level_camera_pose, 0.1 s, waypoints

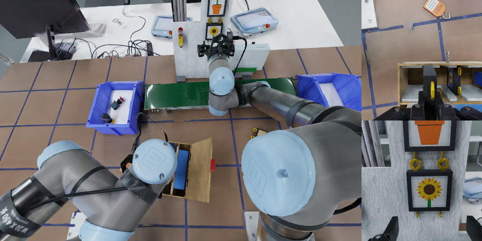R 117 532 614, 4 32 95, 100 0 -4, 87. L -100 593 62, -12 99 2, 14 0 99, 17. Camera 814, -5 91 41, 100 6 0
R529633403504532595600500496087 L475648265488599502514500599017

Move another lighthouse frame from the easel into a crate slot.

R529633403503532595600500496087 L475651265488599502512500599004
